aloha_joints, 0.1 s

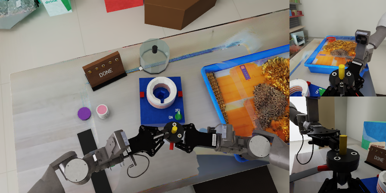R joints 2 75 -54 -110 47 -40 19, 311 -111 163, 44 90 1, 90 -44 -1, 20. L joints -68 50 104 -115 -60 -16 -13, 311 -86 228, 8 -99 -9, -100 -8 0, 7. Camera 160 26 985, 34 -11 -93, -31 -95 0
[-1.186, 0.875, 1.812, -2.013, -1.052, -0.271, -0.225, 0.10, 0.033, 1.311, -0.939, -1.926, 0.815, -0.697, 0.323, 0.28]

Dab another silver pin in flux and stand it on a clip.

[-1.186, 0.875, 1.812, -2.013, -1.052, -0.272, -0.225, 0.11, 0.033, 1.311, -0.939, -1.926, 0.815, -0.697, 0.323, 0.00]
